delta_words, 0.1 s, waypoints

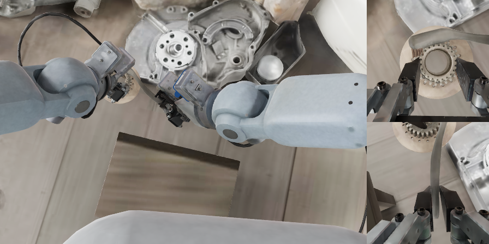R -46 1038 346, -48 82 32, 56 0 83, 11. L -142 1031 398, 16 91 40, 73 17 -66, 38. Camera 1186, 0 96 28, 100 0 0

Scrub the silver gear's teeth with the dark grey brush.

R right 12 down 4 near 13 ccw 1 close 11 L away 1 close 17
